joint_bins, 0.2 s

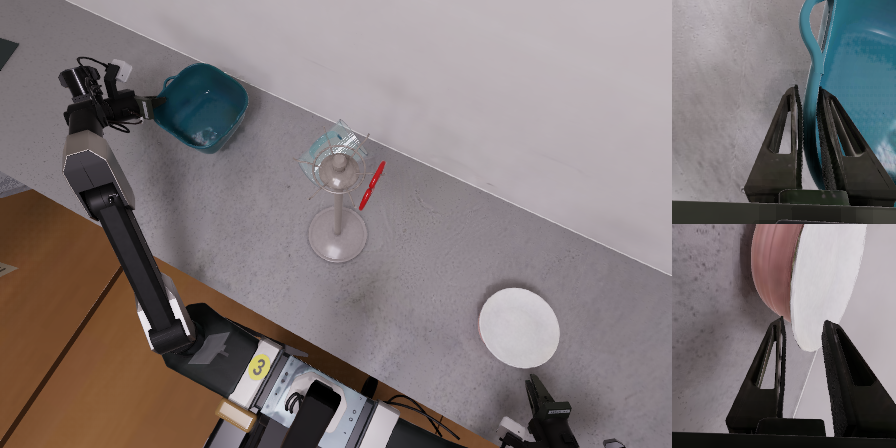R joints -47 93 -21 -10 58 -150, 254 -384 112, 72 43 -54, 47 26 84, 21. L joints 50 143 -125 30 -46 20, 457 681 132, 80 -14 -58, 5 -96 29, 8. Camera 128 7 990, 27 14 -95, 46 -89 0

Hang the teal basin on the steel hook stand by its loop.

128 128 128 128 128 128 65 128 107 146 129 108 152 0
